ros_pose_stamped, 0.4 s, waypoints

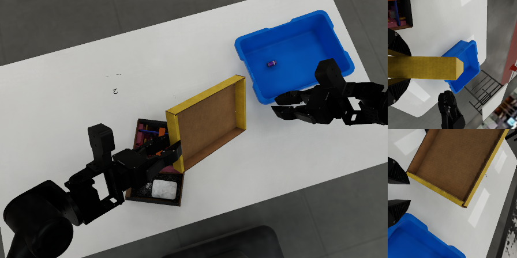R 405 -253 175, 38 61 -70, 71 -68 -20, 22. L 372 40 238, 31 -82 -47, -63 -55 55, 32. Camera 209 37 1024, 23 -7 -97, -29 -96 0
right_pose: {position: {x: 0.4046, y: -0.2526, z: 0.1752}, orientation: {x: -0.862, y: -0.327, z: -0.308, w: 0.235}}
right_gripper: {position: 0.0219}
left_pose: {position: {x: 0.3722, y: 0.0402, z: 0.2380}, orientation: {x: 0.827, y: -0.227, z: 0.303, w: 0.416}}
left_gripper: {position: 0.0323}

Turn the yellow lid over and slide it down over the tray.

right_pose: {position: {x: 0.3999, y: -0.2772, z: 0.1877}, orientation: {x: -0.775, y: -0.531, z: -0.284, w: 0.193}}
right_gripper: {position: 0.0217}
left_pose: {position: {x: 0.3450, y: 0.0580, z: 0.2356}, orientation: {x: 0.739, y: -0.395, z: 0.456, w: 0.302}}
left_gripper: {position: 0.0185}
